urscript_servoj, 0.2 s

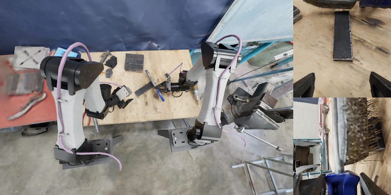R joints -13 157 61 -2 -72 -17, 310 -145 57, 17 94 -30, 10 -32 -94, 38. L joints -19 144 25 72 32 29, 270 49 80, 37 -69 -62, -88 -48 1, 64. Camera 63 2 741, 26 -9 -96, -13 -99 6
servoj([-0.2197, 2.7329, 1.0626, -0.0345, -1.2567, -0.3016]) # right
rq_move(146) # right
servoj([-0.3385, 2.5110, 0.4413, 1.2535, 0.5560, 0.5036]) # left
rq_move(73) # left

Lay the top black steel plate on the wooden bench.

servoj([-0.2069, 2.7416, 1.0700, -0.0305, -1.2576, -0.2969]) # right
rq_move(255) # right
servoj([-0.3287, 2.5315, 0.4388, 1.2697, 0.5674, 0.5210]) # left
rq_move(71) # left
